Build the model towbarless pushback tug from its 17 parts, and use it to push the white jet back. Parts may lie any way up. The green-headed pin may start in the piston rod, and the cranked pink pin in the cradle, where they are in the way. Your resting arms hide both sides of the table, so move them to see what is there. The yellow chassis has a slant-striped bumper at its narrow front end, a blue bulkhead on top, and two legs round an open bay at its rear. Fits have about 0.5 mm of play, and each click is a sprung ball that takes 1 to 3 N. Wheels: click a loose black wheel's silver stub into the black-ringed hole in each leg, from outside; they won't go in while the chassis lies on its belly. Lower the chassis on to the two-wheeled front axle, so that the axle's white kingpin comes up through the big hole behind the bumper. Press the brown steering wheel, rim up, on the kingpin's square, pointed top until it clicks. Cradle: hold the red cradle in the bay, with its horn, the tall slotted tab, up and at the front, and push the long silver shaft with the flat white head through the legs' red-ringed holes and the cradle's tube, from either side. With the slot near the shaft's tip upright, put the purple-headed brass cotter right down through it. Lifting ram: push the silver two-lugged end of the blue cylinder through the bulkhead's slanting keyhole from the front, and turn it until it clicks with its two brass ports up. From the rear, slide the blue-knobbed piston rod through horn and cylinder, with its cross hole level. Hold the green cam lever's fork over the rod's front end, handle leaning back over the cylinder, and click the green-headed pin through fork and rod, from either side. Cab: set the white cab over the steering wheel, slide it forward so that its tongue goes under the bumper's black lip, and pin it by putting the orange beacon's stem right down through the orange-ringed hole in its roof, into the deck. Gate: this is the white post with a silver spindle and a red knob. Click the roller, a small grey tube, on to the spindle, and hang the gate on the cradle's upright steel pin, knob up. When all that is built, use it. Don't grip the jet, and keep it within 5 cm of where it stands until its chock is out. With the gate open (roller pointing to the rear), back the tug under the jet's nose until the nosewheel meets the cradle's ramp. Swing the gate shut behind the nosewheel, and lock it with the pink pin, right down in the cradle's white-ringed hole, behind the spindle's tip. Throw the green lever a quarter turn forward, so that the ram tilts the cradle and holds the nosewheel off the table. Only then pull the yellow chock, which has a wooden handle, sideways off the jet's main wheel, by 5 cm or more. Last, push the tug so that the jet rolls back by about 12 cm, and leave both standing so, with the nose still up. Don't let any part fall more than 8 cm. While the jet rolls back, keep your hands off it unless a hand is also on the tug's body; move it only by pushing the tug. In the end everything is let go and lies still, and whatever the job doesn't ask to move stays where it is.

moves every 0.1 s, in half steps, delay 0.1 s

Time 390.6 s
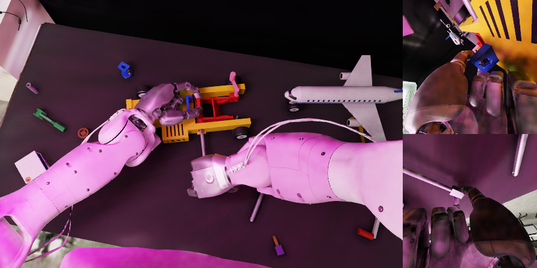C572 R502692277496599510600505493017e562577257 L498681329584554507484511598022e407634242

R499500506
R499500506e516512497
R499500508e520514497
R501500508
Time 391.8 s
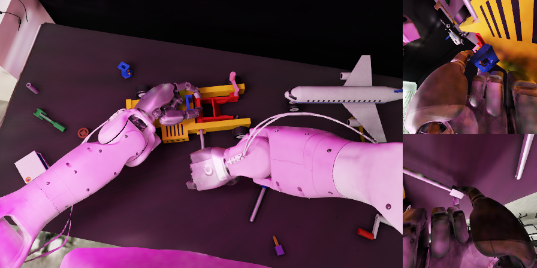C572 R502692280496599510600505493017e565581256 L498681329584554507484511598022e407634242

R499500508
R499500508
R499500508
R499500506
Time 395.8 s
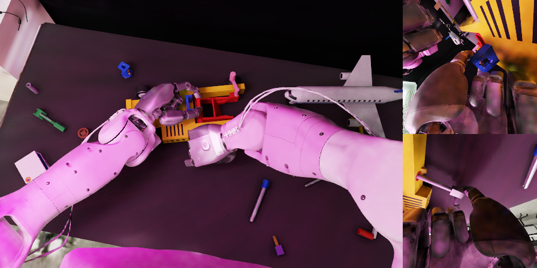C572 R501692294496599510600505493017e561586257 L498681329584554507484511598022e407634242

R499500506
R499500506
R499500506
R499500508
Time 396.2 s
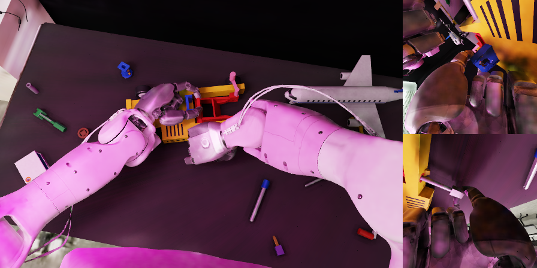C572 R500692295496599510600505493017e561587257 L498681329584554507484511598022e407634242

R499500508
R499500506
R501500506
R501500506
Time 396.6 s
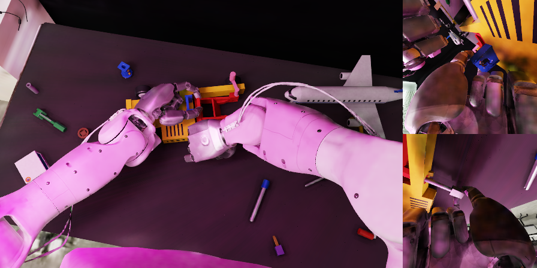C572 R500692297496599510600505493017e560588257 L498681329584554507484511598022e407634242

R499500506
R499500508
R499500508
R499500506
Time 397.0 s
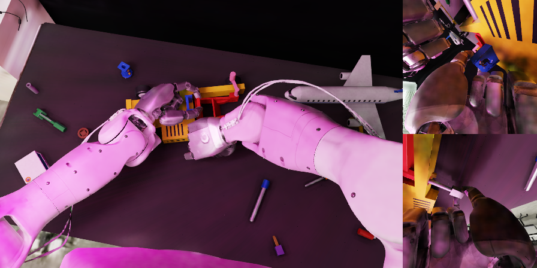C572 R500692298496599510600505493017e560588257 L498681329584554507484511598022e407634242

R499500506
R499500506
R499500506
R499500508
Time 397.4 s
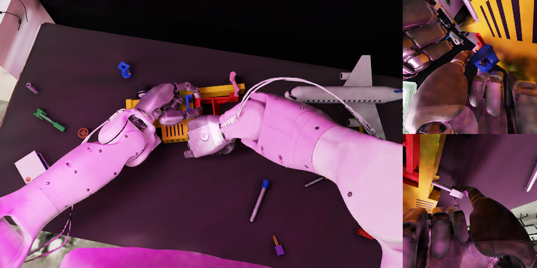C572 R500692299496599510600505493017e559589258 L498681329584554507484511598022e407634242

R499500508
R501500506
hold
hold
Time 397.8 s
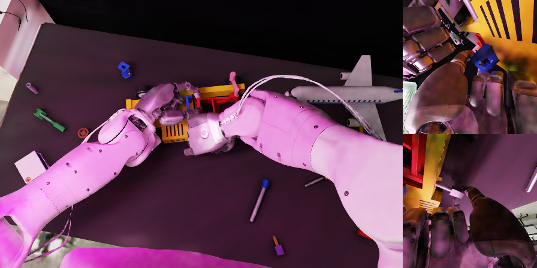C572 R500692300496599510600505493017e559590258 L498681329584554507484511598022e407634242

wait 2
L500500500500500500526
L500500500500500500526
L500500500500500500520
hold
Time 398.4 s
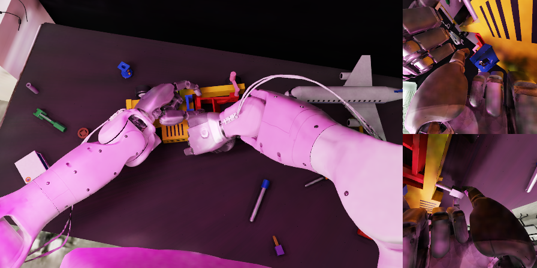C572 R500692301496599510600505493017e559590258 L498681329584554507484511598043e407634242

hold
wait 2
L496486499
L489472498
L474458500
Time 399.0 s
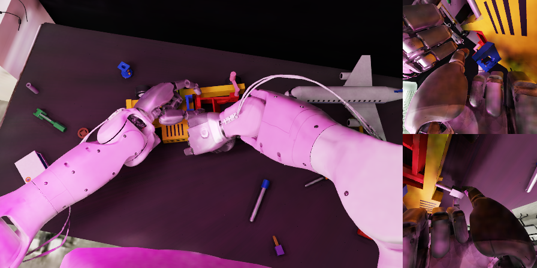C572 R500692301496599510600505493017e559590258 L496676329584554507484511598043e403632242

L462446500500500502500
L434456507507500505500
L411468513513500506500
L429480510511498506500
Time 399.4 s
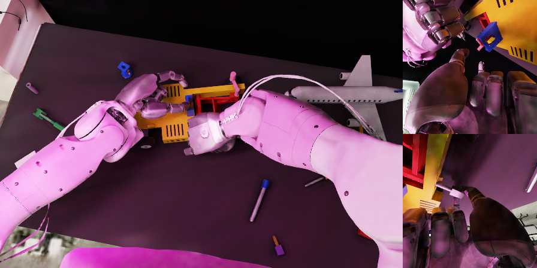C572 R500692301496599510600505493017e559590258 L484668330583555510484506599043e396628240

L452486506507498505500
L478494502
L494500499
L500500500
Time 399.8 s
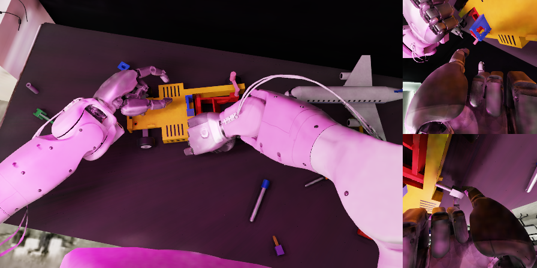C572 R500692301496599510600505493017e559590258 L478667331581557512483502599043e391625238

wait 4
R498500502
R499500504
R499500506
R499500508
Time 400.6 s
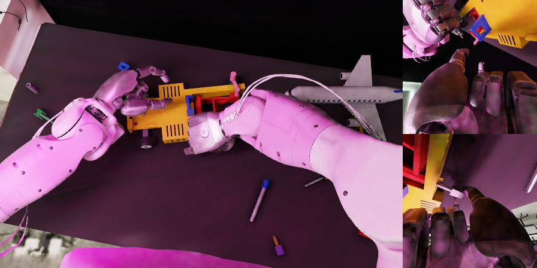C572 R500692301496599510600505493017e558590258 L478666331581557512483502599043e391625238

R499500506
R500500500
R500500500
hold
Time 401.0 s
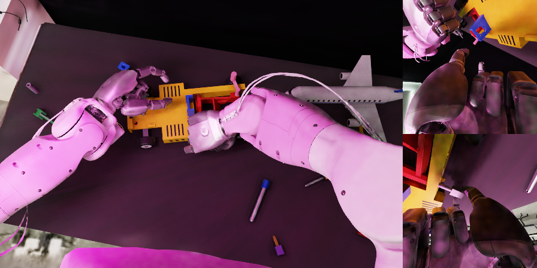C572 R500692302496599510600505493017e558591258 L478666331581557512483502599043e391625238

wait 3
R499500504
R499500506
R499500506
R499500506
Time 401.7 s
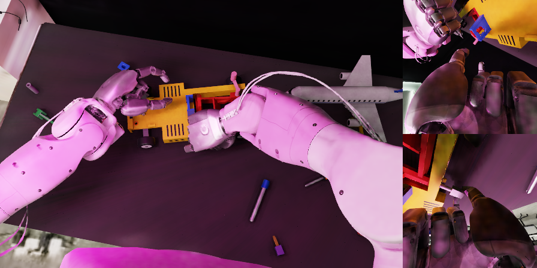C572 R500692303496599510600505493017e557591258 L478666331581557512483502599043e391625238

R499500506
R499500506
R499500506
R499500506
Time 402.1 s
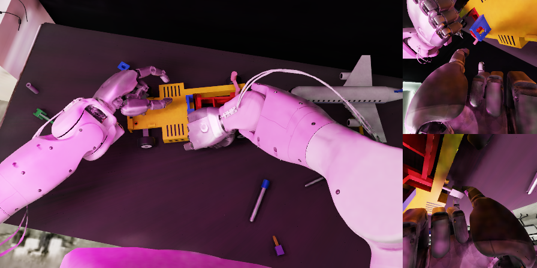C572 R500692304496599510600505493017e557592258 L478666331581557512483502599043e391625238

R499500508
R501498508
R501498506
R499500506
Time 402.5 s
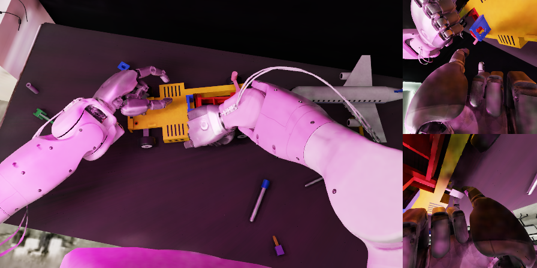C572 R500692305496599510600505493017e555592258 L478666331581557512483502599043e391625238

R497500507
R497500507e467484508
R499500508e461480507
R500500500
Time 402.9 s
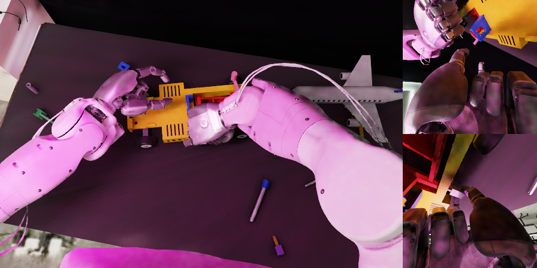C572 R500692307495599510600505493017e552591258 L478666331581557512483502599043e391625238

R500500500
hold
hold
hold
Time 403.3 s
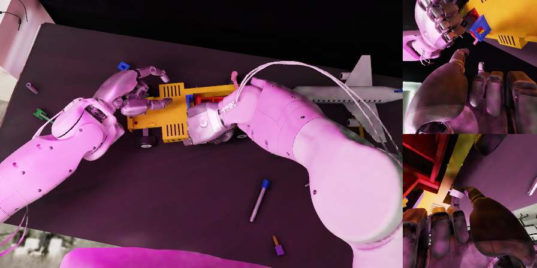C572 R500692307496599510600505493017e550591259 L478666331581557512483502599043e391625238

hold
R501500504
R499500506498500502490
R499500506
R501498506
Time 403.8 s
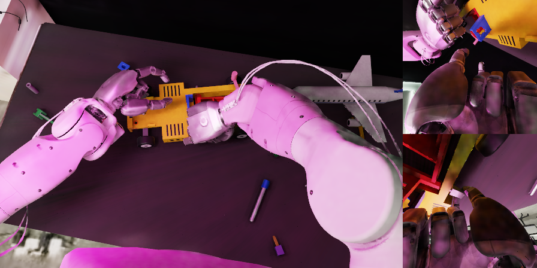C572 R499692307495599510600506492017e549591259 L478666331581557512483502599043e391625238

R501498508498498500490
R499498506502500502490
R499498504
hold
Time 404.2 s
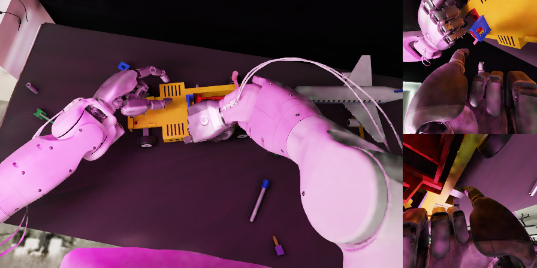C572 R499692308495599511600506493017e547590259 L478666331581557512483502599043e391625238

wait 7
R500500500500500500521
R500500500500500500521
R500500500500500500516
hold
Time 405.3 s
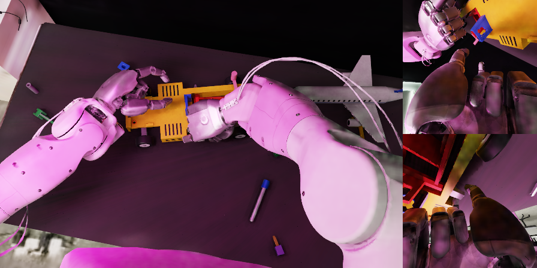C572 R499691309494599512599507492033e547590259 L478666331581557512483502599043e391625238

hold
hold
hold
R501492494
R502482489
